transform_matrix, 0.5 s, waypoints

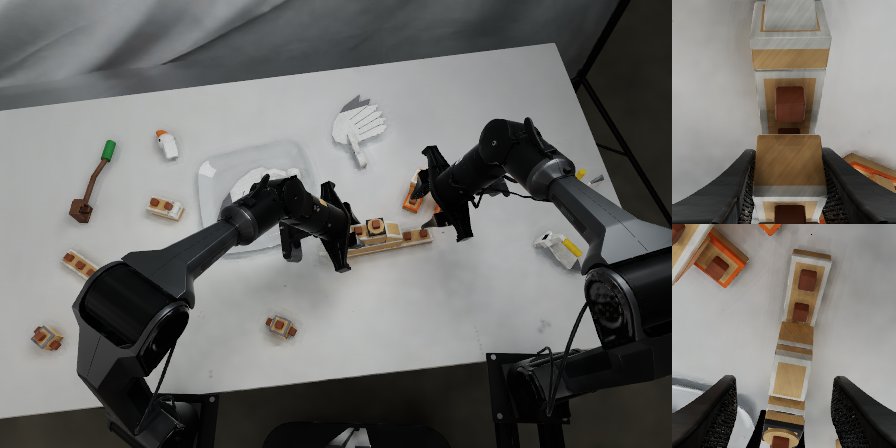R 298 -165 127, 4 40 -92, -98 -17 -12, 51. L 286 -41 77, 3 -50 -86, 100 5 1, 31. Camera -20 -13 840, 40 1 -92, -11 -99 -6
right matrix: 0.208 -0.977 0.042 0.298 -0.900 -0.175 0.399 -0.165 -0.383 -0.121 -0.916 0.127; gripper: 0.051
left matrix: -0.040 0.999 0.030 0.286 0.864 0.050 -0.501 -0.041 -0.502 0.006 -0.865 0.077; gripper: 0.031

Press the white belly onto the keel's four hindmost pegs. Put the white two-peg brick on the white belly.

right matrix: 0.209 -0.977 0.043 0.298 -0.900 -0.175 0.399 -0.165 -0.383 -0.122 -0.916 0.127; gripper: 0.052
left matrix: -0.039 0.999 0.030 0.286 0.867 0.049 -0.497 -0.041 -0.497 0.007 -0.867 0.074; gripper: 0.000
